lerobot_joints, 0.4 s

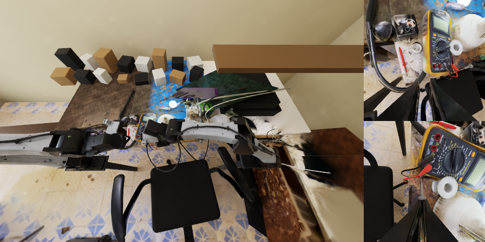R joints 80 145 131 -49 6 -25, 124 94 65, 18 43 -89, 95 16 27, 7. L joints -81 71 44 -45 -27 -72, 113 256 105, 48 -21 -85, -12 -98 17, 21. Camera -68 -34 657, 45 -2 -89, -1 -100 1
{"right_j1.pos": 79.7, "right_j2.pos": 144.6, "right_j3.pos": 130.8, "right_j4.pos": -49.3, "right_j5.pos": 5.9, "right_j6.pos": -24.8, "right_grip.pos": 7, "left_j1.pos": -81.0, "left_j2.pos": 70.8, "left_j3.pos": 43.9, "left_j4.pos": -44.8, "left_j5.pos": -26.6, "left_j6.pos": -72.1, "left_grip.pos": 22}

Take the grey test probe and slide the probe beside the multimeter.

{"right_j1.pos": 83.8, "right_j2.pos": 131.9, "right_j3.pos": 116.0, "right_j4.pos": -33.6, "right_j5.pos": 15.2, "right_j6.pos": -41.1, "right_grip.pos": 0, "left_j1.pos": -78.3, "left_j2.pos": 65.0, "left_j3.pos": 47.4, "left_j4.pos": -37.9, "left_j5.pos": -16.9, "left_j6.pos": -49.2, "left_grip.pos": 27}
